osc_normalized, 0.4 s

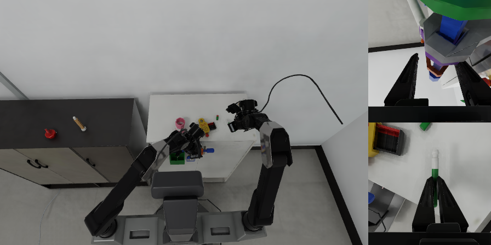R 439 -281 58, 44 23 -87, 47 -88 0, 8. L 328 -117 -22, 10 -48 -87, 99 -1 13, 48. Camera -81 -7 958, 52 -3 -86, -4 -100 1

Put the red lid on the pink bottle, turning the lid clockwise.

[0.000, 0.000, 0.000, 0.000, 0.000, 0.000, 1.00, -0.002, 0.228, 0.220, 0.040, -0.025, -0.044, 0.07]
